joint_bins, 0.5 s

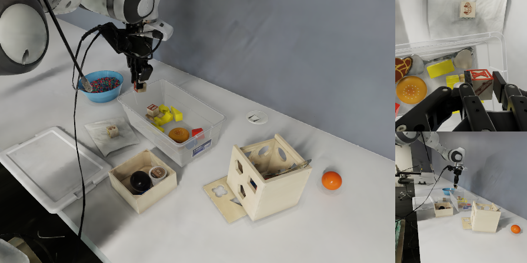R joints 23 20 -2 -92 11 109 34, 582 282 177, -12 14 -98, 27 96 11, 31. Camera 89 -397 661, 58 50 -64, 65 -76 -1

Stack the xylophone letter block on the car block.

146 102 130 84 112 152 152 1
